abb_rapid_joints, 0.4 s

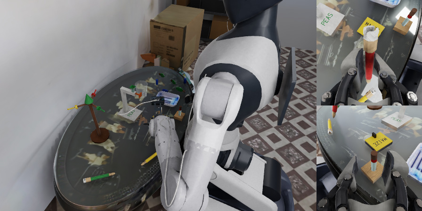R joints -69 -12 -14 -106 -47 15 -50, 215 -180 120, 65 74 -19, 75 -67 -1, 44. L joints 95 -43 -45 -123 63 -8 -27, 288 45 172, 41 -70 -58, -86 -50 0, 16. Camera -47 700 958, 34 -64 -69, -89 -47 0
T_ROB_R: MoveAbsJ [-69.3,-12.5,-14.3,-106.1,-46.7,15.1,-50.1], vmax, fine, tool0;
T_ROB_R: g_MoveTo 43.9;
T_ROB_L: MoveAbsJ [94.8,-42.8,-44.5,-122.6,62.7,-7.6,-26.9], vmax, fine, tool0;
T_ROB_L: g_MoveTo 15.6;

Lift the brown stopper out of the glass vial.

T_ROB_R: MoveAbsJ [-70.7,-14.3,-14.3,-104.0,-44.8,17.0,-51.0], vmax, fine, tool0;
T_ROB_R: g_MoveTo 45.1;
T_ROB_L: g_MoveTo 0.0;
